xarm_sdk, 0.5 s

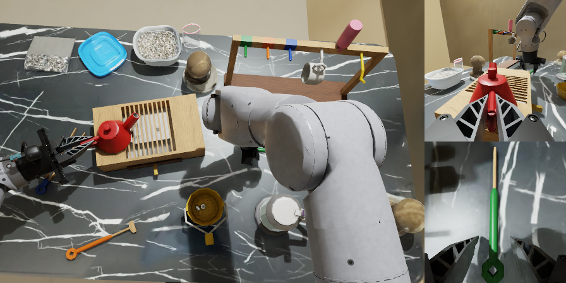R 415 -154 16, -5 -42 -91, -99 13 0, 40. L 387 274 116, 52 -84 -14, -85 -53 0, 9. Camera 164 3 854, 30 -3 -95, 3 -100 4
right.set_servo_cartesian([415.1, -154.1, 15.9, -179.9, -24.9, -97.5])
right.set_gripper_position(408)
left.set_servo_cartesian([386.5, 274.4, 116.1, -179.3, -82.1, -58.9])
left.set_gripper_position(93)

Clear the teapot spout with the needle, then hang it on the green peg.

right.set_servo_cartesian([415.1, -154.7, 10.6, -179.9, -24.8, -97.4])
right.set_gripper_position(407)
left.set_gripper_position(0)
